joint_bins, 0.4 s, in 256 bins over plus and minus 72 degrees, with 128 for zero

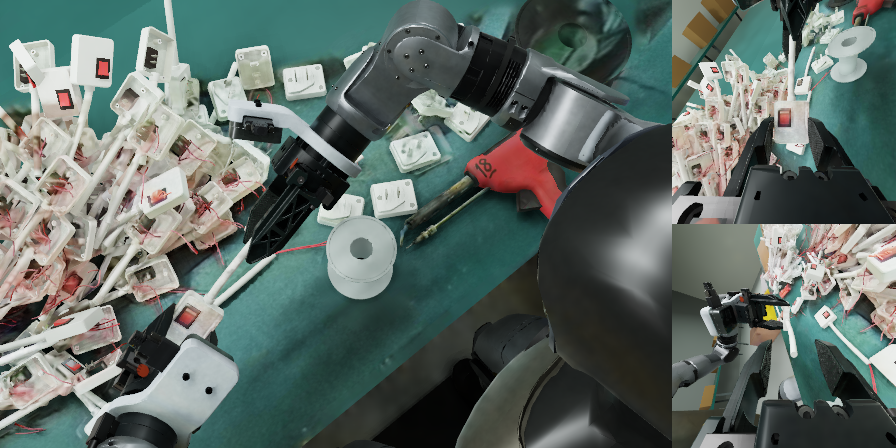R joints -67 -16 25 30 69 73 29, 272 97 136, -14 92 -37, 56 -24 -80, 47. L joints 5 45 22 -18 -5 -2 -66, 253 180 113, 57 -65 -50, -81 -34 -48, 35. Camera 63 165 770, 27 -20 -94, -62 -78 -1

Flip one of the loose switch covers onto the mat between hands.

128 128 128 128 128 128 128 144 128 128 128 128 128 128 128 92
